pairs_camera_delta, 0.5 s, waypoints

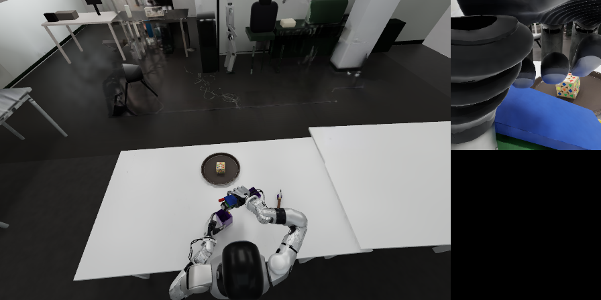R 38 250 898, -32 65 69, 50 74 -46, 54, tips -11 -70 134, -11 -137 131, 4 -79 86, 19 -84 84, 33 -87 74. L -28 384 985, 78 -14 61, -54 -64 55, 69, tips -18 59 138, -20 143 132, -1 79 85, 14 83 83, 28 83 77. Camera 1062, -2 -64 -77

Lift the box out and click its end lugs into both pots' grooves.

R: position x=+13 y=+1 z=+25 rotation rx=+13.5 ry=+13.6 rz=-10.7 grip=-43 thumb thumb_x=+0 thumb_y=+0 thumb_z=+0 index index_x=+0 index_y=+1 index_z=+0 middle middle_x=+0 middle_y=+0 middle_z=+0 ring ring_x=+0 ring_y=+0 ring_z=+0 | L: position x=-2 y=+2 z=+2 rotation rx=-0.8 ry=-0.7 rz=-0.4 grip=-42 thumb thumb_x=+0 thumb_y=+0 thumb_z=+0 index index_x=+0 index_y=+0 index_z=+0
